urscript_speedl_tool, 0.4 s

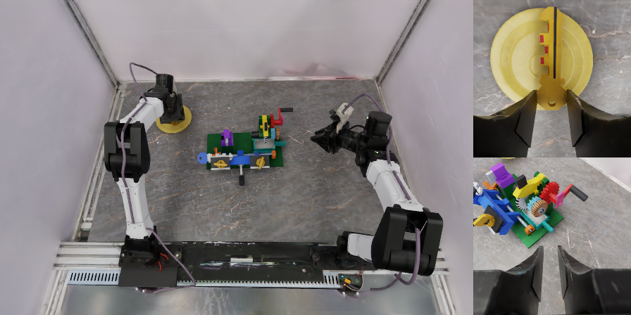R 229 776 502, -72 30 62, 66 1 75, 21. L -272 915 680, -5 85 53, 99 -3 13, 40. Camera 962, -3 88 48, 100 3 0

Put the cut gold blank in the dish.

speedl(in_tool([0.000, 0.000, 0.000, 0.00, 0.00, 0.00]), a=5) # right
rq_move(196) # right
speedl(in_tool([-0.002, -0.001, 0.001, 0.00, -0.01, 0.01]), a=5) # left
rq_move(255) # left
